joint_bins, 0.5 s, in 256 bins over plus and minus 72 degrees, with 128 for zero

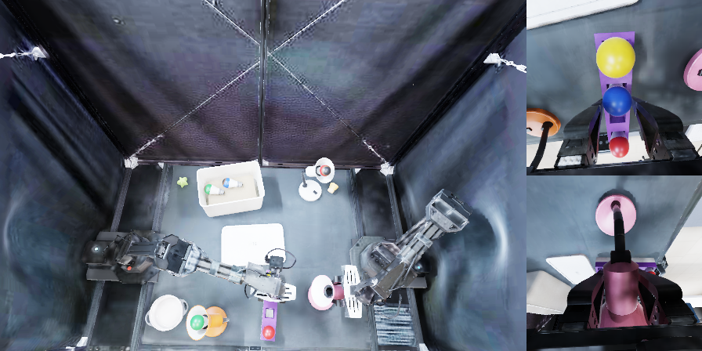R joints 45 -32 45 -19 62 -127, -127 -249 169, 2 38 -92, -100 2 -1, 34. L joints -13 40 -29 -1 78 -100, -136 -51 70, -1 0 -100, -8 -100 0, 40. Camera -219 6 1230, 44 -1 -90, 2 -100 3

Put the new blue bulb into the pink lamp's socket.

128 128 128 128 128 128 0 128 127 123 128 134 128 1
